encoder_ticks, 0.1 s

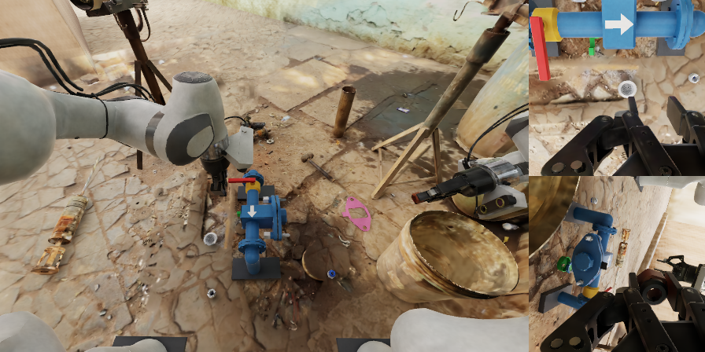R joints -43 25 -1 -107 36 70 -75, 392 -460 427, -17 93 -32, -25 27 93, 31. L joints -34 -9 11 -137 3 129 -119, 433 122 413, 0 0 -100, -100 -3 0, 35. Camera 60 -12 919, 64 1 -76, 1 -100 -1
1555,2334,2041,829,2458,2844,1192,31,1663,1948,2168,485,2083,3518,698,35

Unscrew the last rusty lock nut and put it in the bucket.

1540,2277,2006,764,2442,2885,1215,0,1663,1952,2168,487,2083,3520,697,36
